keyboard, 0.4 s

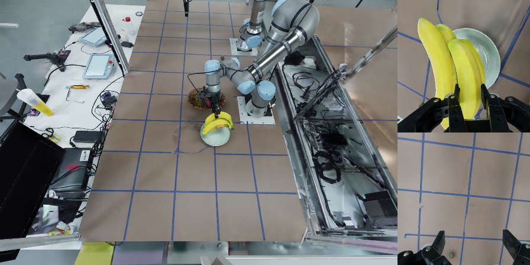R -66 665 1348, -1 100 7, -12 -7 99, 88. L 137 870 604, 15 93 -32, -28 35 89, 35. Camera 1030, 3 88 48, 100 -4 0

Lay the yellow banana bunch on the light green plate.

L> w1 x35
